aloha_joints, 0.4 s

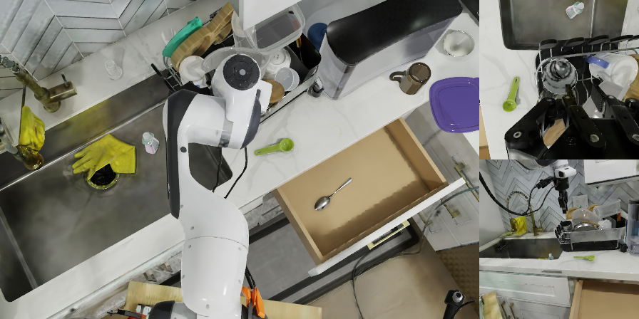R joints 16 -3 -12 -108 9 117 50, 597 69 484, 16 16 -97, 75 63 23, 34. Camera 151 -42 1692, 25 4 -97, 15 -99 0
[0.276, -0.059, -0.213, -1.885, 0.166, 2.039, 0.866, 0.39]

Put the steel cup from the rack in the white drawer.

[0.280, -0.043, -0.212, -1.877, 0.164, 2.051, 0.896, 0.39]
